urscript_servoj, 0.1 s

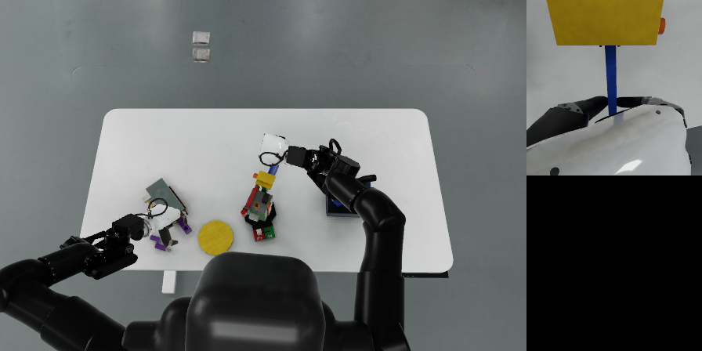R joints 86 -9 -25 47 -110 -5 17, 543 -72 130, 18 -7 -98, 40 91 1, 6, tips -20 121 199, -21 156 219, -32 110 174, -53 115 167, -72 125 156. L joints -54 55 5 -99 82 0 12, 320 226 87, -32 -41 -85, 93 -32 -20, 59, tips 29 104 190, 31 195 198, 39 126 149, 60 131 142, 82 135 135. Camera 15 -40 1221, 40 1 -92, -2 -100 -2
servoj([1.4982, -0.1522, -0.4353, 0.8172, -1.9239, -0.0813, 0.2966]) # right
rq_move(236) # right
set_thumb([-0.020, 0.121, 0.199]) # right
set_index([-0.021, 0.156, 0.219]) # right
set_middle([-0.032, 0.110, 0.174]) # right
set_ring([-0.053, 0.115, 0.167]) # right
set_little([-0.072, 0.125, 0.156]) # right
servoj([-0.9375, 0.9572, 0.0904, -1.7283, 1.4386, -0.0075, 0.2113]) # left
rq_move(76) # left
set_thumb([0.029, 0.104, 0.190]) # left
set_index([0.031, 0.195, 0.198]) # left
set_middle([0.039, 0.126, 0.149]) # left
set_ring([0.060, 0.131, 0.142]) # left
set_little([0.082, 0.135, 0.135]) # left

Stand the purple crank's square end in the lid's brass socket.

rq_move(255) # right
set_thumb([-0.020, 0.120, 0.199]) # right
servoj([-0.9234, 0.9858, 0.1052, -1.7381, 1.4581, 0.0000, 0.2021]) # left
rq_move(58) # left
